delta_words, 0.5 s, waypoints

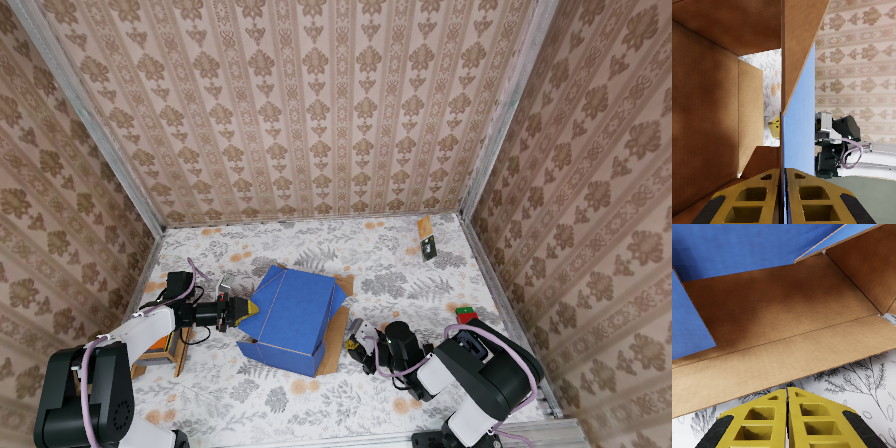R 30 853 337, -77 47 43, 50 2 87, 0. L -220 743 380, 93 31 22, 33 -94 -7, 3. Camera 896, -1 74 67, 100 1 0

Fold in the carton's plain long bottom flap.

R right 3 down 13 away 9 tipaway 3 ccw 5 tipleft 3 L right 0 close 3
